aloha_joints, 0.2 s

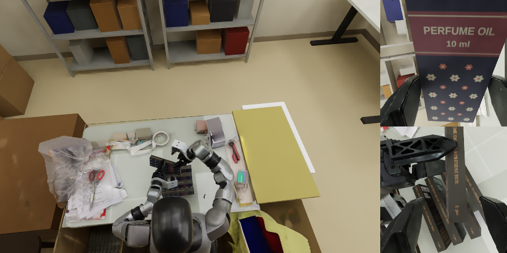R joints -80 -34 35 13 40 85 53, 309 -4 191, 0 62 -79, 86 -40 -32, 55. L joints -24 39 -53 -31 68 49 -33, 320 68 138, 92 -23 -33, -31 14 -94, 61. Camera -89 -46 1124, 54 -4 -84, -9 -100 -2
[-0.416, 0.685, -0.916, -0.542, 1.194, 0.847, -0.569, 0.75, -1.394, -0.589, 0.604, 0.219, 0.694, 1.476, 0.920, 0.68]

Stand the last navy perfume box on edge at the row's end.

[-0.411, 0.683, -0.916, -0.558, 1.206, 0.853, -0.566, 0.58, -1.402, -0.590, 0.598, 0.220, 0.696, 1.478, 0.920, 0.69]
